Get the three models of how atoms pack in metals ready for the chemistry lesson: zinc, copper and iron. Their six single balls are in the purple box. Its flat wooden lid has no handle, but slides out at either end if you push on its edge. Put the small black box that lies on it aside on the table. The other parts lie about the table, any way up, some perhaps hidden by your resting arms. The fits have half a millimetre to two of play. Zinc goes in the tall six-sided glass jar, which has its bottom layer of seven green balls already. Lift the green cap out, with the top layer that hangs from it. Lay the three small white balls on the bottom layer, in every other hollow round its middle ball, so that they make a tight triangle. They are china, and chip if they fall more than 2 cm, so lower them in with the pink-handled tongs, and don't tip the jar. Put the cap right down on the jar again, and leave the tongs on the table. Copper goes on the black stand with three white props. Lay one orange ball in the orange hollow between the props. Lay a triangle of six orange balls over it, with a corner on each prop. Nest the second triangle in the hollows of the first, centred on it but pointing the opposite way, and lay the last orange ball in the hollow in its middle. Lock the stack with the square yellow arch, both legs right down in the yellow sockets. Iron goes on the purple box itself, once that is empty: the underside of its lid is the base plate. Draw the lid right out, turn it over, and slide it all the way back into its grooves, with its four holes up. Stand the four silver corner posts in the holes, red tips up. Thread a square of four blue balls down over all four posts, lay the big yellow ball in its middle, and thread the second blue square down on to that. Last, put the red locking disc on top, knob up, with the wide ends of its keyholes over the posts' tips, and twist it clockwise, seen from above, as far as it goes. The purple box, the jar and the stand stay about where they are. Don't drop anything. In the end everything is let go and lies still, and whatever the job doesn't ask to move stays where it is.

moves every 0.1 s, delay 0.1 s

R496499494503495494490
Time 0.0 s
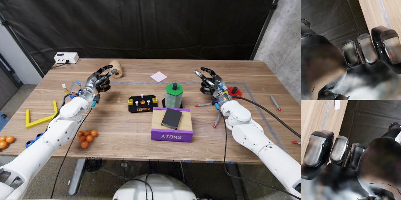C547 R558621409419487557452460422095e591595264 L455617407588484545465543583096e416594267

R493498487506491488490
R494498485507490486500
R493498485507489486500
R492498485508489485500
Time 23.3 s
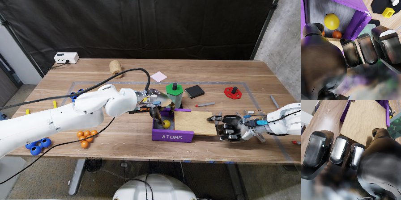C547 R561642348405513528488401504031e616580247 L515636351520598493552495585048e402574283

R500500500501500500468
R500501499500500500495
R500501500500500500495
R500500500500500500495
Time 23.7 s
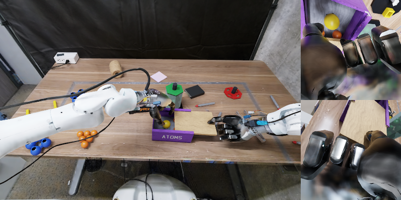C547 R561642349405512528488401503007e616579247 L515636351520598493552495585048e402574283

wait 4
R503500500
R506500499
R508501499
R509501500e512484501
R510501500e514482502
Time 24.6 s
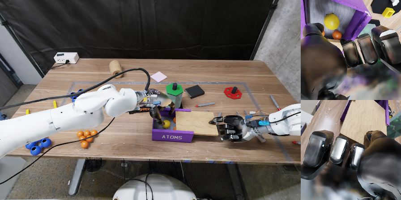C547 R564641348405512528489401503007e618577247 L515636351520598493552495585048e402574283

R507502499
R503502499
hold
hold
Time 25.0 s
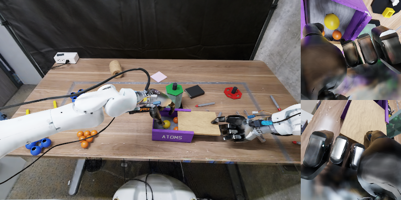C547 R565641348405512528488401503007e621574247 L515636351520598493552495585048e402574283

hold
R509501499
R518501498
R515501499
R514501500
R514500500e507488502
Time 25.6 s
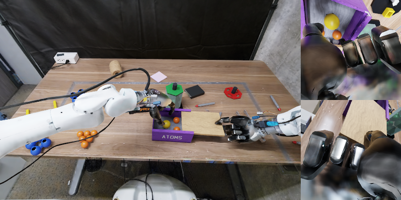C547 R569642348405512528489401503007e622571247 L515636351520598493552495585048e402574283

R515500500e508487502
R509501500
R507501500
R507500500
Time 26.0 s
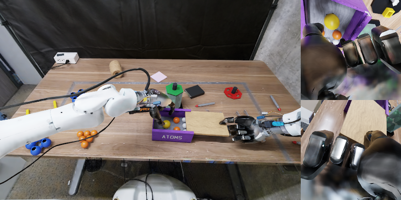C547 R573642347405512528488401503007e624568247 L515636351520598493552495585048e402574283

R509500500
R509500500
R509500500
R508500500
